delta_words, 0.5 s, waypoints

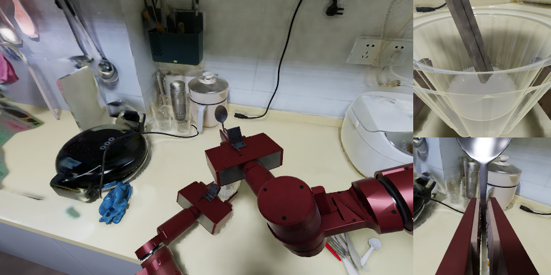R 45 313 391, -29 16 94, 94 -11 31, 3. L 58 526 380, 65 26 71, 74 1 -68, 66. Base. Camera 550, 0 63 77, 100 0 0

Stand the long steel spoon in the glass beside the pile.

R left 3 down 77 tipaway 0 close 3 L right 0 tipaway 0 close 15
